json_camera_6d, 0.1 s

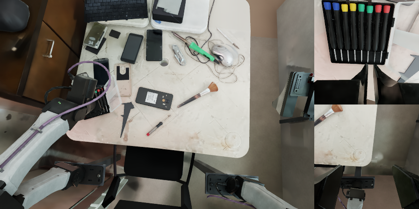R 355 -3 452, 4 -30 95, 100 4 -3, 87. L -248 14 723, -10 -17 98, 95 -32 4, 9. Camera 766, -1 -20 -98
{"right": {"position": [0.355, -0.003, 0.452], "rotation": [0.027, -0.954, -0.297, 0.999, 0.038, -0.031], "gripper": 0.087}, "left": {"position": [-0.248, 0.014, 0.723], "rotation": [-0.306, -0.932, -0.196, 0.947, -0.319, 0.040], "gripper": 0.009}}

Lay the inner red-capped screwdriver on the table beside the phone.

{"right": {"position": [0.355, -0.003, 0.452], "rotation": [0.027, -0.954, -0.297, 0.999, 0.038, -0.031], "gripper": 0.087}, "left": {"position": [-0.241, 0.014, 0.738], "rotation": [-0.290, -0.940, -0.181, 0.954, -0.298, 0.020], "gripper": 0.008}}
